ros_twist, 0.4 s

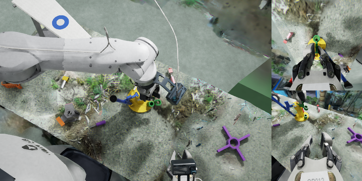R 326 -297 91, 81 48 -34, 51 -86 0, 27. L 454 -128 106, -2 -27 -96, -100 6 1, 7. Camera 176 -213 956, 30 17 -94, 48 -88 0

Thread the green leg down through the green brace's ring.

right_twist: {linear: {x: 0.000, y: 0.000, z: 0.000}, angular: {x: 0.00, y: 0.00, z: 0.00}}
right_gripper: {position: 0.027}
left_twist: {linear: {x: 0.000, y: 0.000, z: 0.000}, angular: {x: 0.00, y: 0.00, z: 0.00}}
left_gripper: {position: 0.022}
